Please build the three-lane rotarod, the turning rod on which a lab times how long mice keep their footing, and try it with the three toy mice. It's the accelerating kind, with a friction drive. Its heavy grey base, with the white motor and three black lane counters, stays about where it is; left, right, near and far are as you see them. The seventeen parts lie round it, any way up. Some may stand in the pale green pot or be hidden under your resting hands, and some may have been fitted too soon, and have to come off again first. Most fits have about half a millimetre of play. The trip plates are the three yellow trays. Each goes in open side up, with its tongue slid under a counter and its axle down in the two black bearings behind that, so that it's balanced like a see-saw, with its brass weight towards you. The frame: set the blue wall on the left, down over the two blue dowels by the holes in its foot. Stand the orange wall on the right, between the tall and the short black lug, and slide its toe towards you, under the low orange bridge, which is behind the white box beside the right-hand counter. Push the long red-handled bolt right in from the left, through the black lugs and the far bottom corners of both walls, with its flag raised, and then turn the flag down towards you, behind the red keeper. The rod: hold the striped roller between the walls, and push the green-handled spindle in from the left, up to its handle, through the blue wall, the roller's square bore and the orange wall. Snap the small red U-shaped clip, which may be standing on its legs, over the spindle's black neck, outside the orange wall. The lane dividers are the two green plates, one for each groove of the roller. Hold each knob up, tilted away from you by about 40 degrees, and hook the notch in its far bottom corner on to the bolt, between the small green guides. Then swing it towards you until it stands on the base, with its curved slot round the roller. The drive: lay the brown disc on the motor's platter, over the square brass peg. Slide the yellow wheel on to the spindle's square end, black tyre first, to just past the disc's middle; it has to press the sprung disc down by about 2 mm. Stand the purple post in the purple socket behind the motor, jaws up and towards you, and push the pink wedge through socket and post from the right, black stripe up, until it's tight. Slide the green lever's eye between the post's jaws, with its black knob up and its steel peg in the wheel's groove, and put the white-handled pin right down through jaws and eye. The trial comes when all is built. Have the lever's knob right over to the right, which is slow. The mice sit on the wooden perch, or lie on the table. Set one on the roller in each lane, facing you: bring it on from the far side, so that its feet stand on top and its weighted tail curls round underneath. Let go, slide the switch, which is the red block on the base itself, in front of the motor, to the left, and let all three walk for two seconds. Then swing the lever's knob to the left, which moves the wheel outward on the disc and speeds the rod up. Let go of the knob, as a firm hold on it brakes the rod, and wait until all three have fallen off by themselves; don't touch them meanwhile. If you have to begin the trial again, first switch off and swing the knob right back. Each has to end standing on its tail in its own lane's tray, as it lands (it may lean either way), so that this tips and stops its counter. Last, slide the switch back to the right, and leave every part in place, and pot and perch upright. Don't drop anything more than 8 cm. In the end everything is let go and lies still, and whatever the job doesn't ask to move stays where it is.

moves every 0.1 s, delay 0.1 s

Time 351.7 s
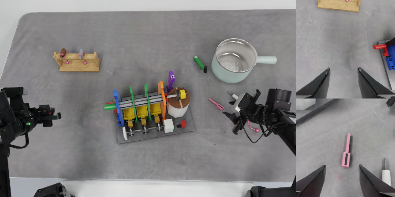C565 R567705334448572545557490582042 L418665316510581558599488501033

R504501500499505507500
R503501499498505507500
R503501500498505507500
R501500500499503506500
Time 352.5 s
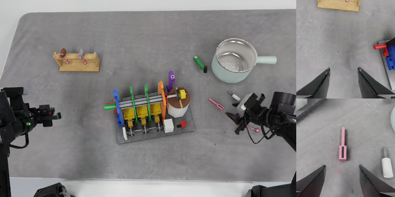C565 R570707333446570547565499576042 L418665316510581558599488501033

R497497500
R498498500
R499498501
hold
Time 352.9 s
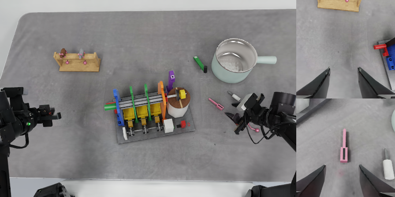C565 R570707333445569547565499576042 L418665316510581558599488501033

hold
R495505505501501500484
R492511509500501500484
R494511508500501499491
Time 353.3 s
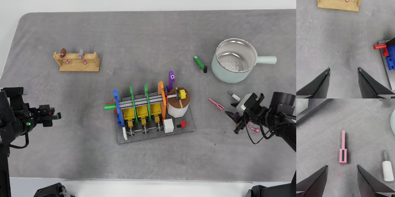C565 R569707334445568548565499576032 L418665316510581558599488501033

R495510507
R496509507
R496510505
R499507503
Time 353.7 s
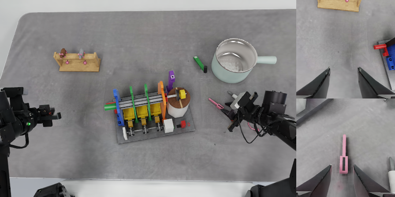C565 R566710337444568548565499576027 L418665316510581558599488501033

R499507503
R498507503
R498507503
R499506503
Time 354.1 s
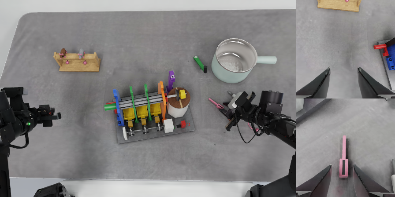C565 R564712338444568548565499576027 L418665316510581558599488501033

R499506503
R500506502
R500505502
R501504501
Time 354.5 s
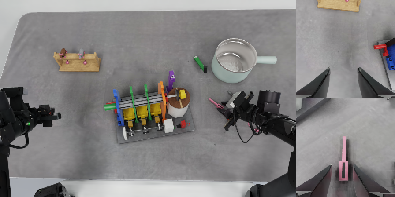C565 R564713339444568548565499576027 L418665316510581558599488501033

R501503500
R501503500499501499473
R501503500499501499473
R502503500499500499486
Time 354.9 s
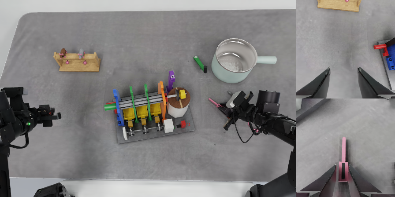C565 R563713339444568548565499576013 L418665316510581558599488501033

R502503500499500499490
R502503499499500499490
R502503499499501499490
R502503499
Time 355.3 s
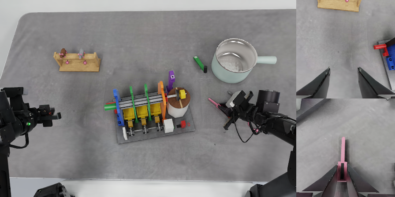C565 R563713339444567548565499576011 L418665316510581558599488501033

R501502499
R501502499
R501502499
R501502499
R501502499
hold
R501502499
R500490499
R499479500500500500490
R495469502501492501490
R490463506502483502490
R482466509502478503490
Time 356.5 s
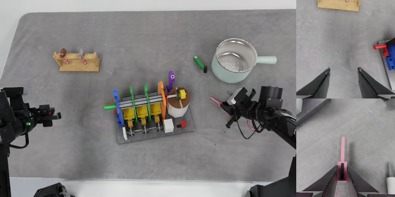C565 R564708340445571545563499578011 L418665316510581558599488501033

R476471511502477503490
R472480514501477503490
R470484517502477503490
R470489517501477503490
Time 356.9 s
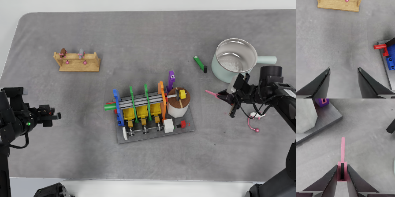C565 R559701346437572530542499591011 L418665316510581558599488501033

R470492518501478504490
R469495516501478504490
R468497515501478504490
R467499511501478504490
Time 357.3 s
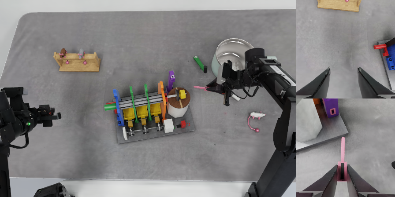C565 R549701354432573511517500599011 L418665316510581558599488501033

R468501507501480505490
R476499502501486505490
R480499500500489505490
R482499500500489505490
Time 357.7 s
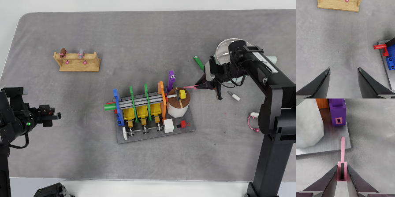C565 R540704357432573496495501600011 L418665316510581558599488501033

R483501499500490505490
R484500498500492505490
R486497500501493505490
R489495500501496505490
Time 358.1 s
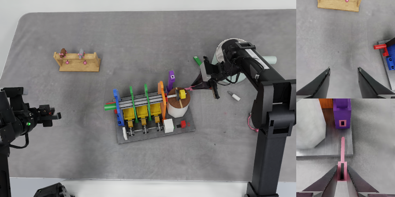C565 R537707357432572488485501599011 L418665316510581558599488501033

R490496499500498504490
R489497499500499504490
R489499499500499504490
R489500500500500504490
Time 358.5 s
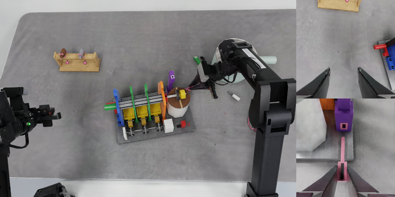C565 R535708357432572487482501598011 L418665316510581558599488501033

R491498500500500504490
R493496501500500504490
R494495500500500504490
R494494500500500504490
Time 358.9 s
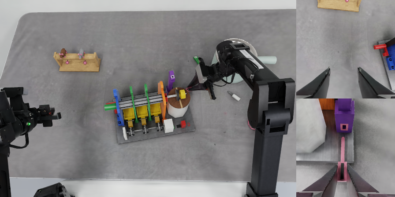C565 R533709357432572487481500598011 L418665316510581558599488501033

R494494501500500504490
R494493501500500504490
R495494501500500504490
R496496500
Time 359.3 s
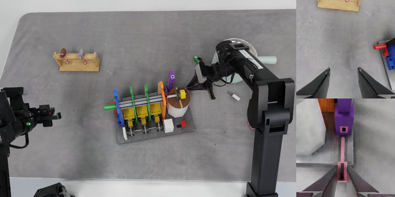C565 R533709357431571487481500598011 L418665316510581558599488501033

R498498500
hold
hold
hold
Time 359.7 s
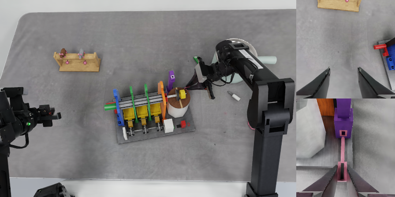C565 R532708357430570486481500598011 L418665316510581558599488501033

hold
R497500499
R494500499
R495500500
R496500500
R497500500
R497500500
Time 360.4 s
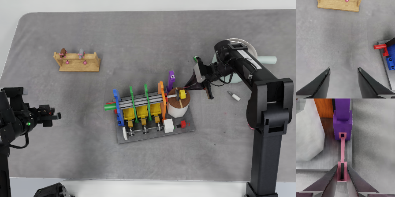C565 R530708357430570486481500598011 L418665316510581558599488501033

R497500500
R498500500
R498499500
R498498499
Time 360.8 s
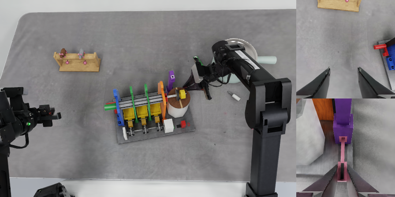C565 R529708356430570486480500598011 L418665316510581558599488501033

R496498499
R495498499
R494498500
R493497500
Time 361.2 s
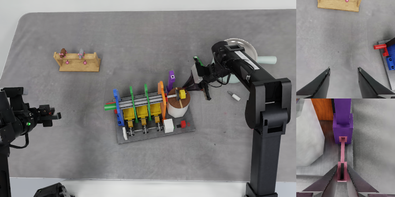C565 R529709356430570486482501598011 L418665316510581558599488501033

R491497499
R489497499
R487497499
R485498498502499502490
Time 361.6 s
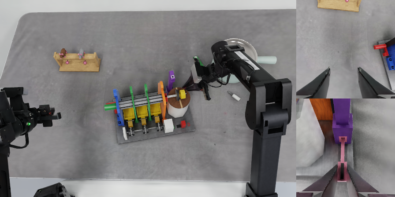C565 R529708356431571487483502599011 L418665316510581558599488501033

R482498498502499503490
R480497498502498503490
R478496498502497503490
R476495497502497505490
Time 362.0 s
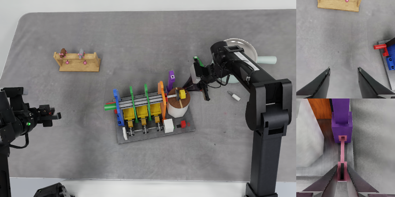C565 R529709356433573488485503599011 L418665316510581558599488501033

R474494497502497506490
R500500500500500500490
R500500500
R498500499
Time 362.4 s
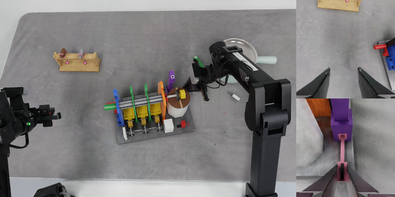C565 R529710356434574488486503599011 L418665316510581558599488501033

R498499500
R501499501
R504499501
R505499501
R503497500501499503490
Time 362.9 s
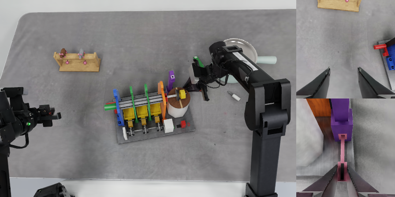C565 R529710356434574488485503599011 L418665316510581558599488501033

R503495501501498504490
R503494501502497505490
R503494501502497505490
R502495501502498504490
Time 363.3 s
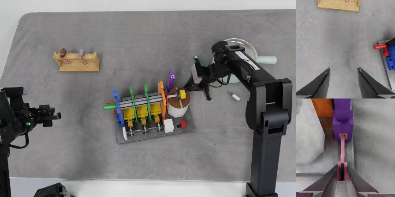C565 R530709356431572487483502598011 L418665316510581558599488501033

R500496501501499503490
hold
hold
hold
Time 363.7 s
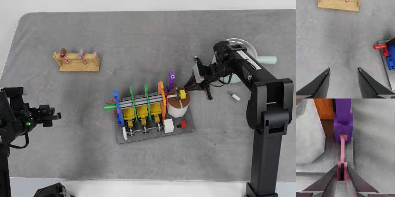C565 R530708356430570487482500598011 L418665316510581558599488501033

hold
R500500501
R499500501
R498501500
R498501500
R497500500
R497501500
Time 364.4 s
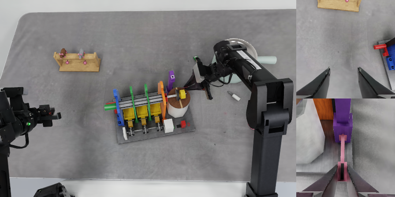C565 R530708356429569487482500598011 L418665316510581558599488501033

R497501500
R497500500
R497500499
R495500498
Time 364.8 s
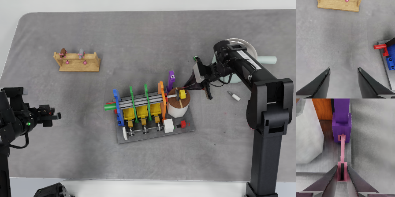C565 R530708357429569487482499598011 L418665316510581558599488501033

R493500498
R491499498
R489498497
R487498496
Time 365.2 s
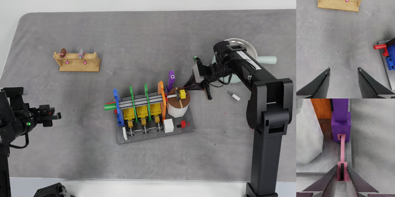C565 R530708357430570488483500599011 L418665316510581558599488501033

R485498496
R482498496
R480497495
R478496494501498503490
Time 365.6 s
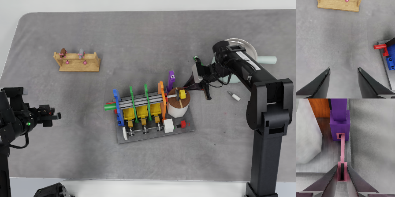C565 R530709357431572489484500599011 L418665316510581558599488501033

R476495494501498504490
R474494494500497505490
R472492493500497506490
R500500500500500500490
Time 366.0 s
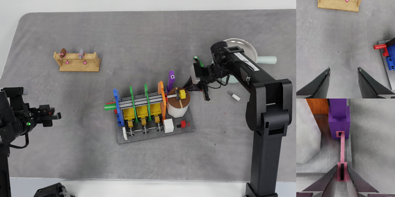C565 R530710357434574490486501599011 L418665316510581558599488501033

hold
R497499499
R497499499
R499499500
R501499500
R502497500500499502490
R501495499500497504490
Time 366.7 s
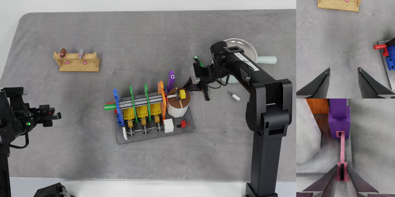C565 R530710357434575490485501599011 L418665316510581558599488501033

R500493498499497506490
R501493498499497506490
R501496499500498504490
R501499499
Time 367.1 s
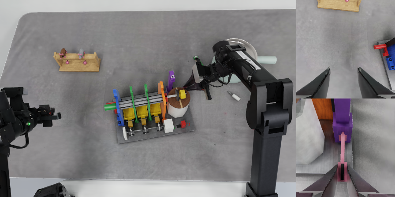C565 R530708356430570487482500598011 L418665316510581558599488501033

hold
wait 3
R502500500
R503499501
R503499501501500494490
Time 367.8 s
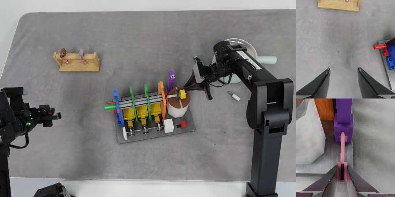C565 R530708356429569487481500598011 L418665316510581558599488501033

R502500501502500488490
R502501501503500484490
R501499501504501483490
R501499501504501482490
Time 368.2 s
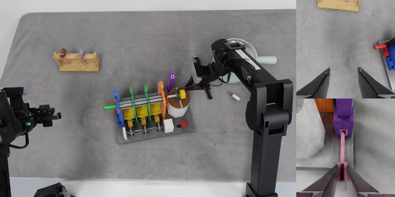C565 R531708356439578488480500598011 L418665316510581558599488501033

R502500502504502482490
R503500502502502488490
R503498502501502494490
R502497502
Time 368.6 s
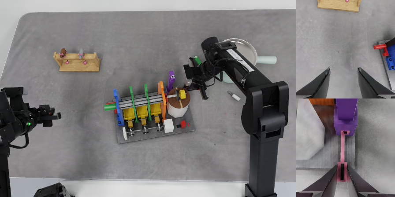C565 R530709356453587490480500598011 L418665316510581558599488501033

R502497502
R502498502
R502498502
R501498502
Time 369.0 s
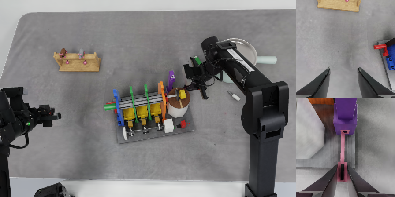C565 R530709356453588490481501598011 L418665316510581558599488501033

R501498502
hold
hold
hold
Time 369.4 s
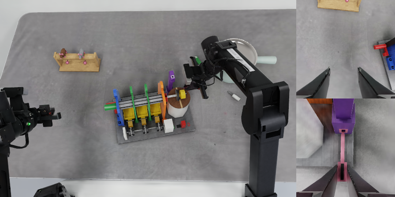C565 R530708356454588491481500598011 L418665316510581558599488501033

hold
R498500500500500501490
R497500500
R496500500
R495500500
R495500500500500504490
R496499500500500506490
R495500499499499506490
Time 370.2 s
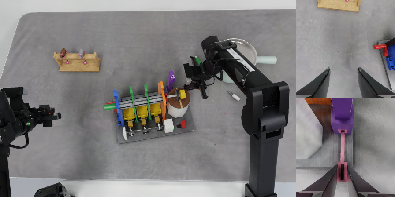C565 R530708356453588491482500598011 L418665316510581558599488501033

R495500499499499506490
R494500499499500505490
R492500498499499505490
R491500498499499505490
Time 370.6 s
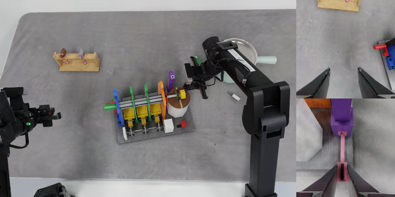C565 R530708356450586491482500598011 L418665316510581558599488501033

R490500497499499506490
R491500498499499506490
R492499498499499505490
R493499499499499504490
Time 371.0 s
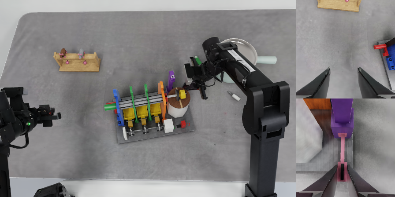C565 R529708356449585491482500598011 L418665316510581558599488501033

R493499499499499504490
R493499499499499504490
R493499499499500505490
R494498499499500504490
R495498499499500503490
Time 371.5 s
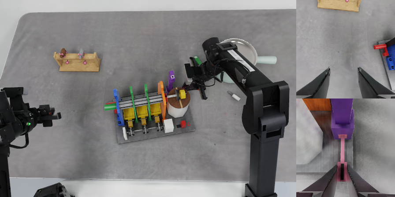C565 R528708356447585490482500598011 L418665316510581558599488501033

R496498499
R498498500
R498498500
R498498500
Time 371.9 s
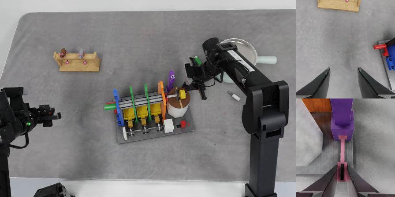C565 R528709356446584490482501598011 L418665316510581558599488501033

R498498500
R499498500
R499498500
hold
R500500500
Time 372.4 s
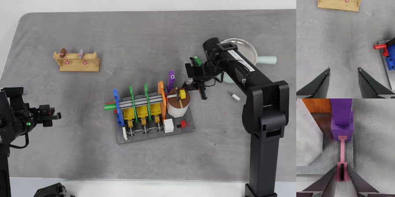C565 R528708356446583490483501598011 L418665316510581558599488501033

hold
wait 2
R500500500500500500509
R500500500501499500500
R499500500
